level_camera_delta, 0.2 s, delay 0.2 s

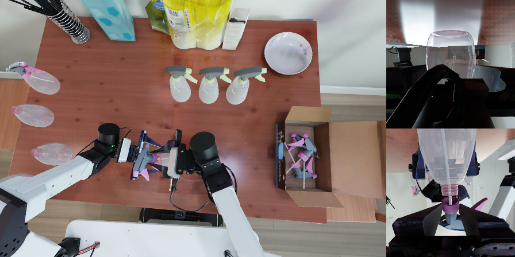R -151 555 17, -96 29 7, -9 -5 -99, 29. L -151 655 17, 95 24 -18, 19 -2 98, 77. Camera 713, -6 98 19, 100 6 0

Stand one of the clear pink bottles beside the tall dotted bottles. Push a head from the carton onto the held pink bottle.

R500503500500501499471 L499507500498498503460
